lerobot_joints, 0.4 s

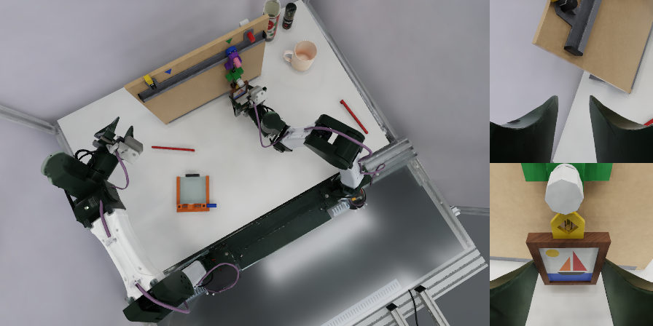R joints 29 123 50 74 24 1, 491 -111 92, 100 9 3, 9 -100 -1, 72. L joints 8 97 89 -18 57 65, 481 246 308, 61 -76 -24, -67 -33 -67, 36. Camera 166 55 958, 10 -6 -99, -49 -87 1
{"right_j1.pos": 29.3, "right_j2.pos": 123.1, "right_j3.pos": 50.0, "right_j4.pos": 73.8, "right_j5.pos": 23.6, "right_j6.pos": 0.5, "right_grip.pos": 83, "left_j1.pos": 7.8, "left_j2.pos": 96.5, "left_j3.pos": 88.9, "left_j4.pos": -17.9, "left_j5.pos": 57.0, "left_j6.pos": 64.7, "left_grip.pos": 41}

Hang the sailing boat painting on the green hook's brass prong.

{"right_j1.pos": 29.1, "right_j2.pos": 123.5, "right_j3.pos": 51.1, "right_j4.pos": 72.4, "right_j5.pos": 23.3, "right_j6.pos": 0.8, "right_grip.pos": 35, "left_j1.pos": 7.8, "left_j2.pos": 96.5, "left_j3.pos": 88.9, "left_j4.pos": -17.9, "left_j5.pos": 57.0, "left_j6.pos": 64.7, "left_grip.pos": 40}
